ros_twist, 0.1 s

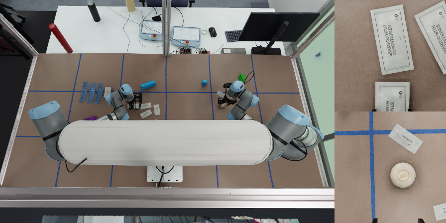R 427 -459 140, 0 0 -100, -5 -100 0, 58. L 467 272 18, 0 0 -100, -100 -2 0, 46. Camera -160 4 1564, 35 -1 -94, -1 -100 1

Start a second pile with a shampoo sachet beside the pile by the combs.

right_twist: {linear: {x: 0.000, y: 0.000, z: 0.000}, angular: {x: 0.00, y: 0.00, z: 0.00}}
right_gripper: {position: 0.058}
left_twist: {linear: {x: 0.001, y: -0.001, z: 0.031}, angular: {x: 0.00, y: 0.00, z: 0.00}}
left_gripper: {position: 0.024}
